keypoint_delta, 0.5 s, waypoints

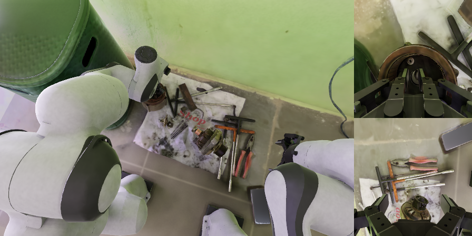R 326 586 -7, 1 100 3, -34 3 -94, 85. L -118 816 320, -6 100 3, 82 7 -57, 18. Camera 921, 0 98 21, 100 0 0

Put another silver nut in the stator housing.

L528437477502500500502501500
